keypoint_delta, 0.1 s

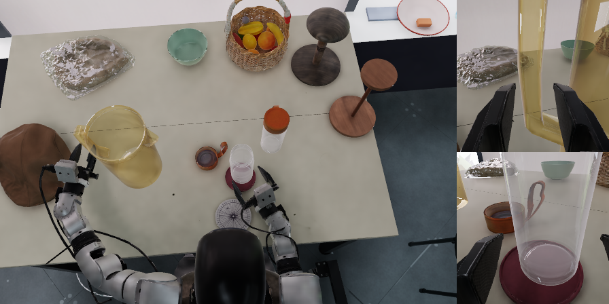R 43 1022 323, -49 3 87, 87 0 49, 82. L -391 922 373, 13 3 99, 99 0 -13, 32. Camera 1077, -1 93 36, 100 1 0

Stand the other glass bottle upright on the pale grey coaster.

R522484470495495498502497503 L497495469501495501492495501
